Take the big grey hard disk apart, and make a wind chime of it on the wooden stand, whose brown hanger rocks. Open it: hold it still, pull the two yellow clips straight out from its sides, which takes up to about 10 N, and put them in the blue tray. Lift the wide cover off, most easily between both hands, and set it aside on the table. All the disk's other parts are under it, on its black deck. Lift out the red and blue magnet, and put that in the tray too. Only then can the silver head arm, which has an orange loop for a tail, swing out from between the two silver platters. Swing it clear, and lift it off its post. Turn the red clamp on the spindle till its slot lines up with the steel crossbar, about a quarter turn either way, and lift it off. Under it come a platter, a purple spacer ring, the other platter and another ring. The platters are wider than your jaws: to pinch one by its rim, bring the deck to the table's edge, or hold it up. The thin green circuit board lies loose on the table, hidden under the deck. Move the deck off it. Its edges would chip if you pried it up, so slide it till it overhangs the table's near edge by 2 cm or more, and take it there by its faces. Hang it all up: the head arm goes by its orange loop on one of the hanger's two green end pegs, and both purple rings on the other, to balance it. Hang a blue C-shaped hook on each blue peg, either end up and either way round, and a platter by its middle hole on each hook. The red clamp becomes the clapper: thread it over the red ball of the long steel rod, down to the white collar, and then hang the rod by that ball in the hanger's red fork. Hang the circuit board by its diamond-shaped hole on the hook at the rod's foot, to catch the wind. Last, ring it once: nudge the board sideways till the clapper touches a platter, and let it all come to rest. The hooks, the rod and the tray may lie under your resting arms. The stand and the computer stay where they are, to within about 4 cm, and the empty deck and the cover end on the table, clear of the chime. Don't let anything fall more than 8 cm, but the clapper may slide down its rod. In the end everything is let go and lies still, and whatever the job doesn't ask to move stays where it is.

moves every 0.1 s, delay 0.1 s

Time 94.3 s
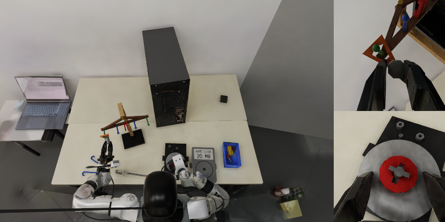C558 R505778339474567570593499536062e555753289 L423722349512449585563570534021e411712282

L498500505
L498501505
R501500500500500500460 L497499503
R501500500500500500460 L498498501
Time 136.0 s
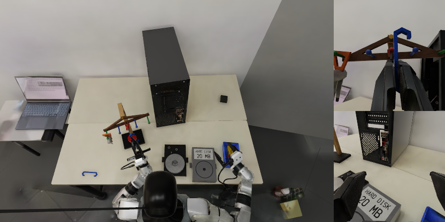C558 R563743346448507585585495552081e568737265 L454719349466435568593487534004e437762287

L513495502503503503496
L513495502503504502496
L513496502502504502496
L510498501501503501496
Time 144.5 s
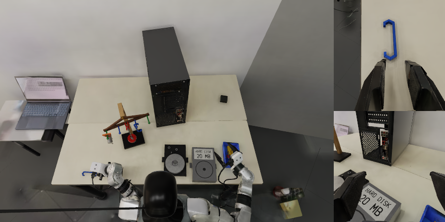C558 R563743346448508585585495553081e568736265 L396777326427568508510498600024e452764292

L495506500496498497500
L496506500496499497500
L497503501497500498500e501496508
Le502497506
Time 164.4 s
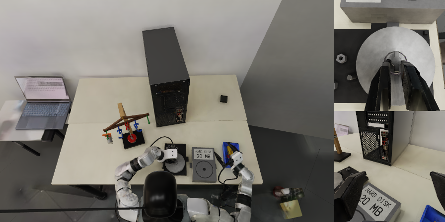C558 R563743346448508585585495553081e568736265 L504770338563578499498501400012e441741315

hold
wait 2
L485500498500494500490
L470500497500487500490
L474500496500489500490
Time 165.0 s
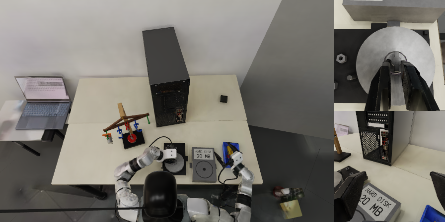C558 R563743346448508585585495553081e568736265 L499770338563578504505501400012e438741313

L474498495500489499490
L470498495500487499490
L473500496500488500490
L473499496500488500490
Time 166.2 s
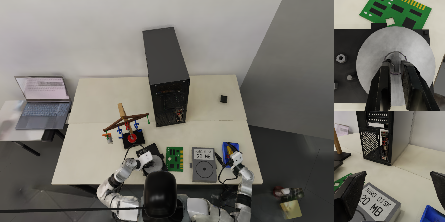C558 R563743346448508585585495553081e568736265 L470770335556577530548499412012e421746293

L471500496500488500490e486494476
L467500496500486500490e485492471
L473502495499489500490
L474499497500489500490
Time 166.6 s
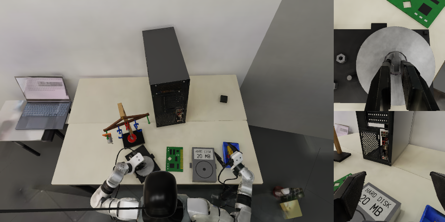C558 R563743346448508585585495553081e568736265 L459770334550578538562499422012e417745284

L468499496501487500490
L470503495499488501490
L469500496500488501490
L465499497501487501490e494490476
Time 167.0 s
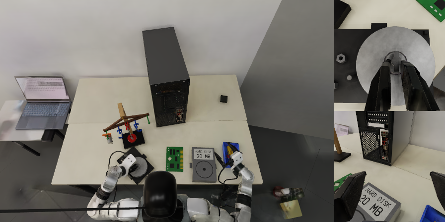C558 R563743346448508585585495553081e568736265 L451769333546576546571498430012e415744276

L469502496499488502490e494489480
L468500497499487502490
L468499496500487500490
L471504494498488501490
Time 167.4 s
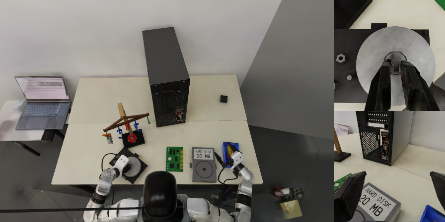C558 R563743346448508585585495553081e568736265 L440769331538577552582498443012e414742270

L468502495499487501490
L463501495499486501490
L468503494498488502490
L466502495499487503490
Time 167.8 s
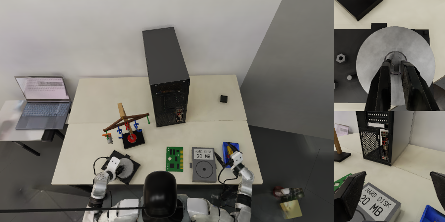C558 R563743346448508585585495553081e568736265 L429769331529577557590498457012e414741265

L464502494499486502490
L468504493497488502490
L468503494498488502490
L471502493498489501490
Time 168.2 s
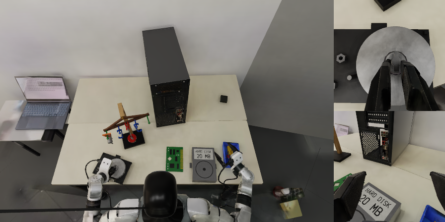C558 R563743346448508585585495553081e568736265 L421769330522576561595498468012e415741262

L467503492497488502490
L477503494497492503490
L483508494497494502490
L486511494497496502490
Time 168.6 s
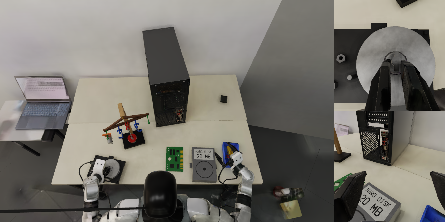C558 R563743346448508585585495553081e568736265 L413769329516576563598497479012e415741261

L486513494497496502490
L488513493497496503490
L491509494497498503490
L493509494497499503490
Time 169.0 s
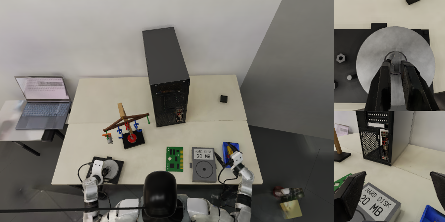C558 R563743346448508585585495553081e568736265 L410772329513576564599496484012e416742261

L495510495497500503490
L496512494497500502490
L496513494497500502490
L496511494496500502490
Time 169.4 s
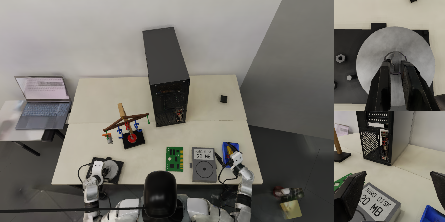C558 R563743346448508585585495553081e568736265 L410774330513575565599497483012e416743260

L497510492496499502523
L497508492495499502523
L497507492495499502518
L496508491495499501500
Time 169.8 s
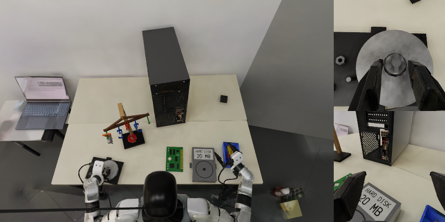C558 R563743346448508585585495553081e568736265 L410774330513575566599498483034e417743260

L497509490495500501500
L498507492496500501500
L498505495497500501500
L499503497
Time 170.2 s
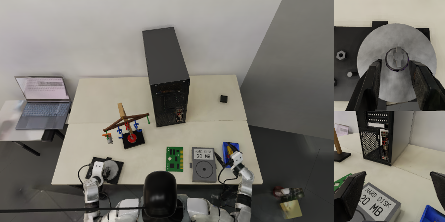C558 R563743346448508585585495553081e568736265 L409776328511577563599499483034e416743260

L499502498
hold
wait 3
L499486494
L498471489
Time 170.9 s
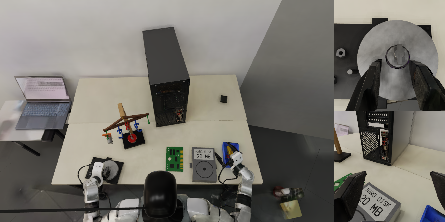C558 R563743346448508585585495553081e568736265 L408776327510578561599500484034e416742259

L513470493499506501500
L528476501499512501500
L539490506498517502500
L542499509497519503500
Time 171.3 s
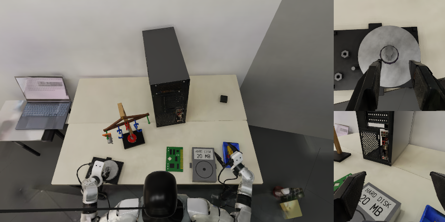C558 R563743346448508585585495553081e568736265 L414767326515580559596502473034e414738260

L533503507497514502500
L532505507496514502496
L536506507496516502500
L531505506497514502500
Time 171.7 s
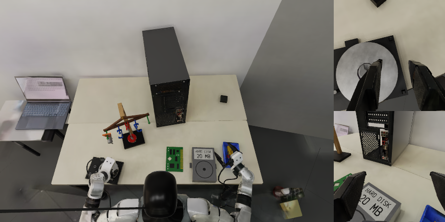C558 R563743346448508585585495553081e568736265 L426768330522582553589505454031e412737267

L532507505496514502469
L536507507496515503470e496490527
L531505505496513503484e496489523
L533508502494514502500
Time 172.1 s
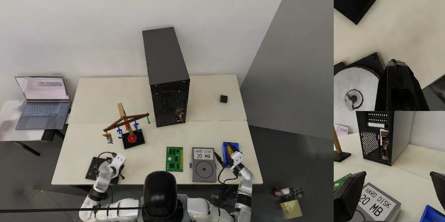C558 R563743346448508585585495553081e568736265 L437769333526585546579508439000e411735276

L536508506495515501500
L529507505495513502500
L529511501493513503500
L534510504494515503500e509494535
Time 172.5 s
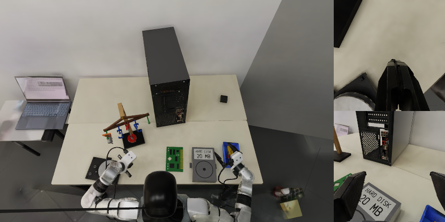C558 R563743346448508585585495553081e568736265 L447770335531587539569508428000e412733285

L529507504495513503500e508493529
L529510502493513503500
L534509504494515503500
L528506505496513503500
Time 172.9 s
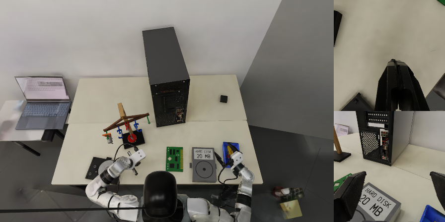C558 R563743346448508585585495553081e568736265 L458771338533590529555507417000e416731296

L525507506496512505500
L530506509496515505500
L527503509498513504500e519488526
L526505509498513505500
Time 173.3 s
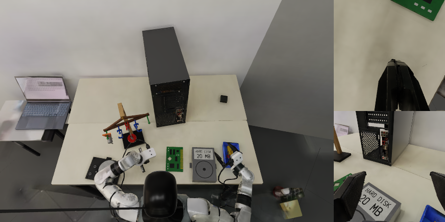C558 R563743346448508585585495553081e568736265 L469773340534592519539505408000e423730307

L533505509497515504500
L530503508497513503500
L524503511498512504500
L526501511499513503500
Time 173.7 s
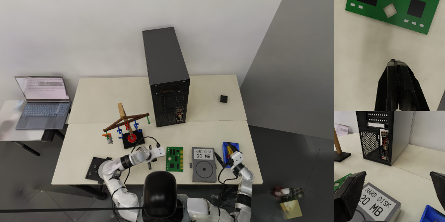C558 R563743346448508585585495553081e568736265 L479776342531595508522501403000e433727316

L529499512500514503500
L516499509501508502500
L514498509501506502500
L515496508501507501500
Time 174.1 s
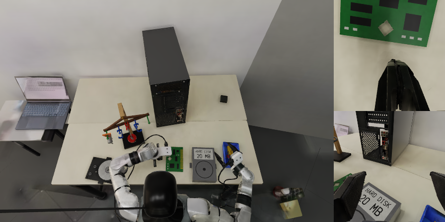C558 R563743346448508585585495553081e568736265 L486777344529596503510499401000e440725319

L517495509501507501500
L514495508501506501500
L513495508502505501500
L512495508502505501500
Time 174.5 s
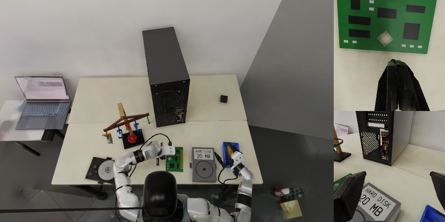C558 R563743346448508585585495553081e568736265 L491778345528596498503497400000e445724321

L512494507502505500500
L511494508502505500500
L510494507503504500500
L508494506503503500500
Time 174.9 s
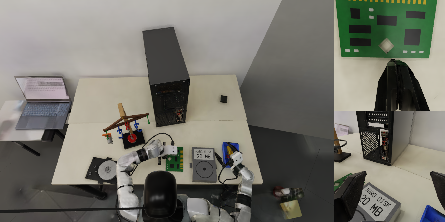C558 R563743346448508585585495553081e568736265 L493778346527596496498497400000e448724322

L506493505503502500500
L505492505503502500500
L505492505503502500500
L505492505503501500500
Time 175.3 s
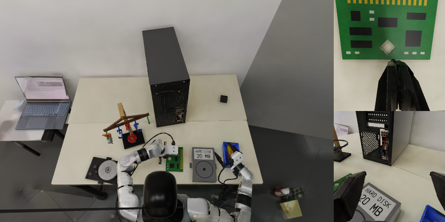C558 R563743346448508585585495553081e568736265 L493778346526596496498497400000e449724322

L505492505
L503495503
L502497501
L502498501
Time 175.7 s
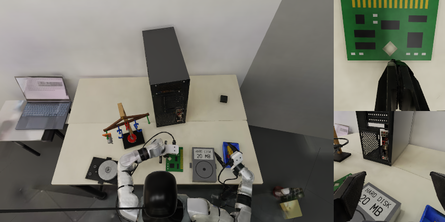C558 R563743346448508585585495553081e568736265 L494777347526596498497498400000e449723322

L501498500
hold
hold
hold
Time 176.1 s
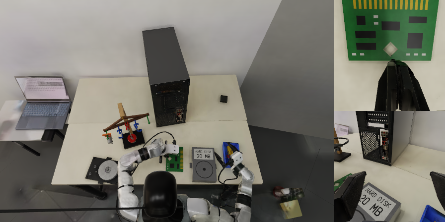C558 R563743346448508585585495553081e568736265 L494777347526596498497499400000e450723322

hold
L504512502500501500500
L507523505
L506529505500501500500
L500526506
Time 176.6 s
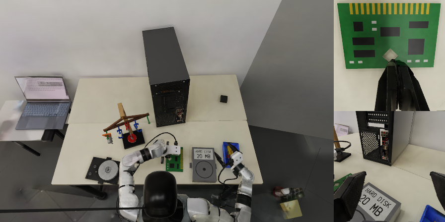C558 R563743346448508585585495553081e568736265 L497782347527596497496498400000e452726322

L499521504
L499518502
L498512500
L498507500
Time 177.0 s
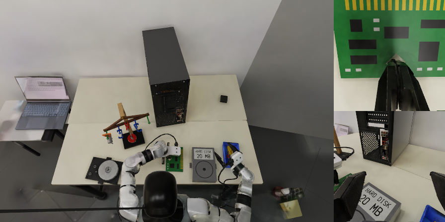C558 R563743346448508585585495553081e568736265 L497787348528596498496499400000e453729321

L493504496500501501514
L488504492500501501509
L480504485499501501506
L476504480
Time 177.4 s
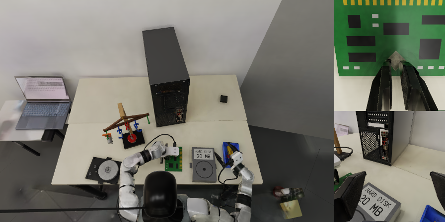C558 R563743346448508585585495553081e568736265 L493787348527596500496501400009e449729321

L474504477
L477503475
L477502475
L477502475
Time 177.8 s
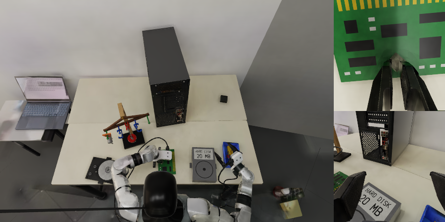C558 R563743346448508585585495553081e568736265 L482788342526596499497500400009e438729318

L476502476
L477502476
L477502476
L477503476
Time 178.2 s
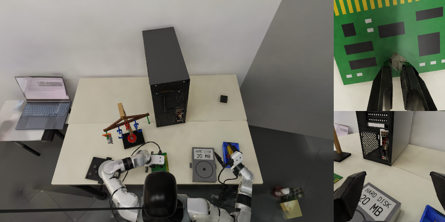C558 R563743346448508585585495553081e568736265 L474788336526597499497500400009e429728313

L477503476
L476503476
L476503476
L476503477
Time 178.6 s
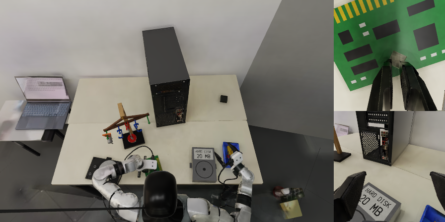C558 R563743346448508585585495553081e568736265 L463787329527596499498499400009e420724304

L477503477
L479504479
L484504482
L487504484
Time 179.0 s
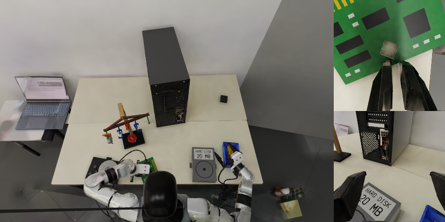C558 R563743346448508585585495553081e568736265 L455787324527596499497500400009e415721298

L488504485
L490504486
L492504488
L493504488
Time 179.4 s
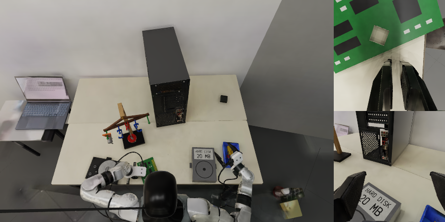C558 R563743346448508585585495553081e568736265 L451787321527596500496501400009e413719293

L492504488
L494505489
L496502491
L498500492
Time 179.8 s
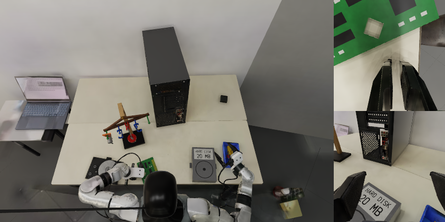C558 R563743346448508585585495553081e568736265 L449787320528596500496501400009e412718291

L498500493
L499501494
L499502495
L499503495
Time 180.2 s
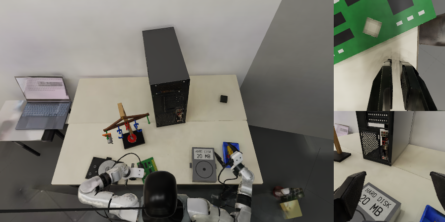C558 R563743346448508585585495553081e568736265 L449786320527596499496500400009e412717291

L499503494
L499503494
L500503495
L500502496
L500502497
L500501498
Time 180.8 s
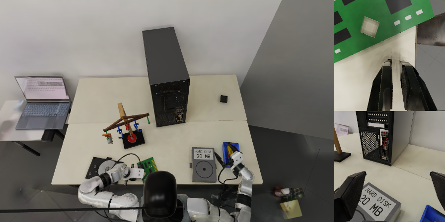C558 R563743346448508585585495553081e568736265 L449787319527596498496499400009e412717291

hold
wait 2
L500492500
L500485500
L503480503501496499500
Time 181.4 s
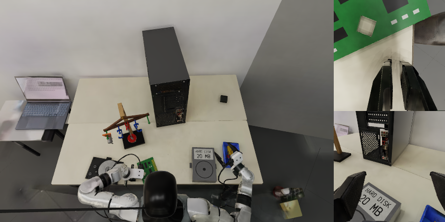C558 R563743346448508585585495553081e568736265 L448785318527596497496498400009e412717290

L506480505501493499500
L510484508500487500491
L513488511500483500491
L509494508500487500500
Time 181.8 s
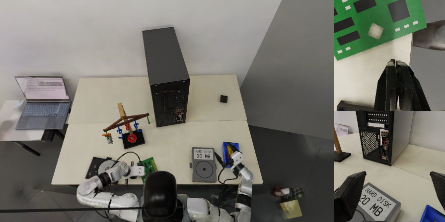C558 R563743346448508585585495553081e568736265 L452780320527596501508498400000e412715291

L507494507500488500500
L507494509501488500500
L509494509501488500500
L505495506501492500500
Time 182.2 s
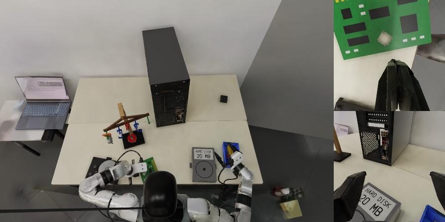C558 R563743346448508585585495553081e568736265 L454778322527596504522498403000e413716294

L504495506501493500500
L505495507501492500500
L507495508501491500500
L506495508501491500500
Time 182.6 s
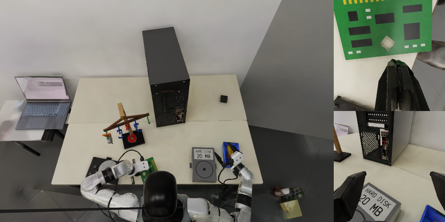C558 R563743346448508585585495553081e568736265 L457778323526596506530498405000e414717296

L505495508501492500500
L503495506501495500500
L501496505501497500500
L500497505
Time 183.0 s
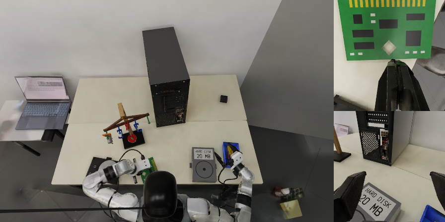C558 R563743346448508585585495553081e568736265 L458777324525597507536497407000e415718298

L500497505
L501497505
L501497504
L501498503
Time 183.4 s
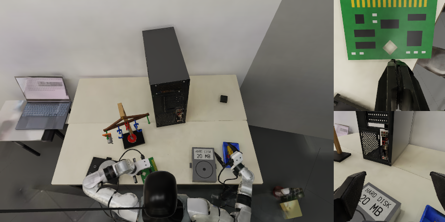C558 R563743346448508585585495553081e568736265 L458776324525597508537498407000e415718299

L500499502
hold
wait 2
L502509503
L504519505
